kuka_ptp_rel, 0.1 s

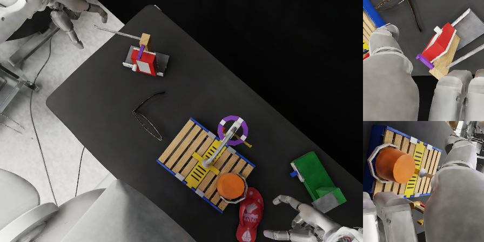R joints 114 -70 -28 101 -55 48 -8, 348 -230 242, -63 37 -69, -76 -8 65, 94, tips -57 -47 198, -57 -158 195, -19 -80 96, 0 -82 92, 20 -87 81. L joints 57 -96 39 88 -97 45 19, 376 502 300, -22 -23 -95, 92 29 -28, 96, tips -57 49 199, -60 161 196, -17 78 100, 1 80 93, 21 83 84. Camera 261 25 998, 15 14 -98, 68 -73 0

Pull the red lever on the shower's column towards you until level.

L: PTP_REL {A1 -0.02, A2 0.75, A3 -0.02, A4 -0.25, A5 -0.02, A6 -0.73, A7 -0.09}
